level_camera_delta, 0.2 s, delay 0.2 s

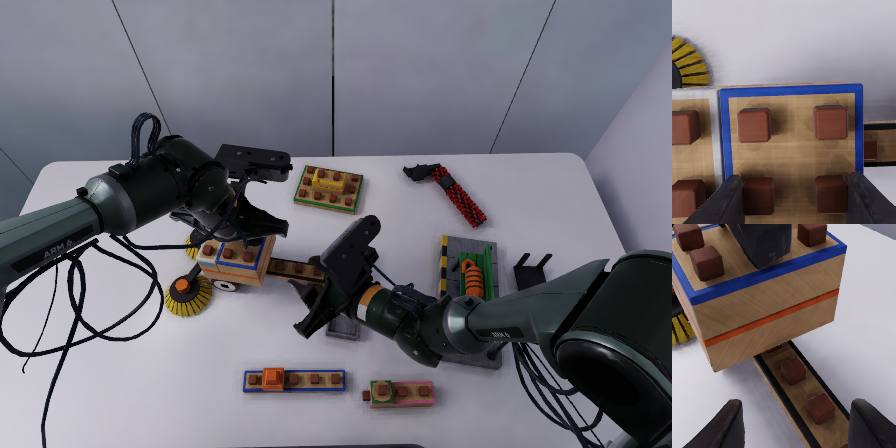R -44 592 298, -67 47 57, 64 -1 77, 45. L -145 556 348, 5 97 26, 98 0 -18, 45. Camera 704, 0 83 55, 100 0 0

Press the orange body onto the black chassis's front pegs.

R500500500500500500501 L499494499499500500455
